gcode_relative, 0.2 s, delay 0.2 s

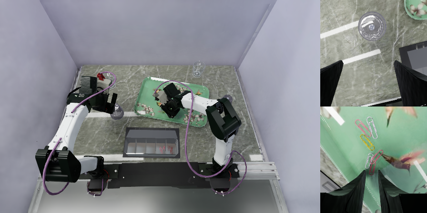R 322 -68 22, 23 32 -92, 81 -59 0, 20. L 290 276 168, 54 -16 -83, -29 -96 -1, 86. Camera -178 6 948, 52 -1 -86, -1 -100 1

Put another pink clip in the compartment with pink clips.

T1 G91 G1 X-4.9 Y-5.4 Z11.7 A0.0 B0.1 C-0.4 S1.7
